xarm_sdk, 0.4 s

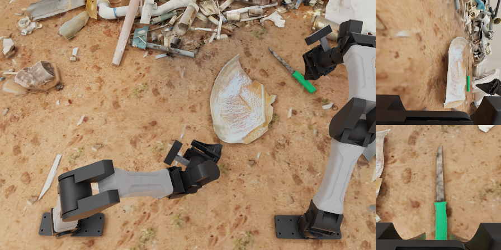R 530 -455 73, 38 29 -88, 58 -82 -2, 44. L 239 -94 51, 83 -30 -48, 35 -38 85, 44. Camera -29 -6 910, 39 1 -92, 1 -100 -1
right.set_servo_cartesian([530.4, -454.7, 72.6, -178.7, -28.2, 34.7])
right.set_gripper_position(505)
left.set_servo_cartesian([238.5, -94.4, 51.4, 119.2, -11.9, 63.3])
left.set_gripper_position(505)

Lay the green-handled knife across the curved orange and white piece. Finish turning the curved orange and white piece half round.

right.set_servo_cartesian([536.9, -453.2, 58.1, -180.6, -28.8, 36.0])
right.set_gripper_position(501)
left.set_servo_cartesian([256.4, -103.2, 51.0, 119.3, -11.7, 63.3])
